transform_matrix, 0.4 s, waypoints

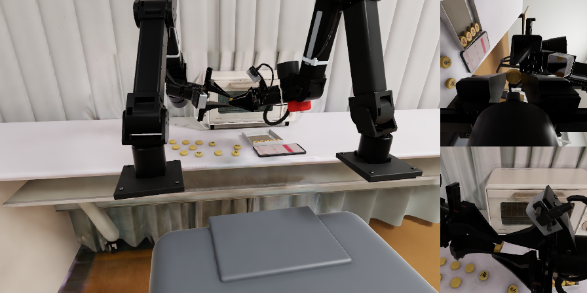R 308 15 158, 28 94 -18, -96 29 3, 40. L 313 30 161, -31 -93 -20, -3 -20 98, 25. Camera -470 174 352, 91 -14 -40, -15 -99 0
right matrix: -0.083 -0.956 0.281 0.308 -0.166 0.291 0.942 0.015 -0.983 0.031 -0.183 0.158; gripper: 0.040
left matrix: 0.951 -0.034 -0.308 0.313 -0.309 -0.201 -0.930 0.030 -0.030 0.979 -0.202 0.161; gripper: 0.025

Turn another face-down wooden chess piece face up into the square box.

right matrix: -0.079 -0.954 0.290 0.309 -0.165 0.299 0.940 0.016 -0.983 0.026 -0.181 0.160; gripper: 0.021
left matrix: 0.952 -0.031 -0.305 0.314 -0.305 -0.200 -0.931 0.030 -0.032 0.979 -0.200 0.161; gripper: 0.021
